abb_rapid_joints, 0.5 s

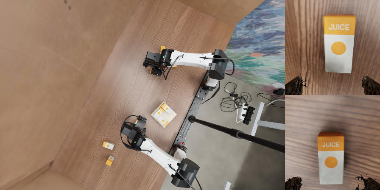R joints 10 112 86 -60 -1 -2, 386 -186 86, 11 2 -99, 21 -98 0, 61. L joints -2 98 66 -51 -1 84, 329 243 82, 12 1 -99, -99 -8 -12, 60. Camera 366 72 964, 3 -6 -100, -90 -44 0
T_ROB_R: MoveAbsJ [10.0,112.2,86.3,-60.0,-0.6,-2.3], vmax, fine, tool0;
T_ROB_R: g_MoveTo 61.1;
T_ROB_L: MoveAbsJ [-1.7,97.7,66.3,-51.1,-0.9,83.7], vmax, fine, tool0;
T_ROB_L: g_MoveTo 60.4;

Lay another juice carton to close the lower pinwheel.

T_ROB_R: MoveAbsJ [10.2,112.3,86.2,-60.0,-0.6,-2.1], vmax, fine, tool0;
T_ROB_R: g_MoveTo 61.7;
T_ROB_L: MoveAbsJ [-1.3,102.6,66.5,-49.8,0.7,82.6], vmax, fine, tool0;
T_ROB_L: g_MoveTo 61.1;
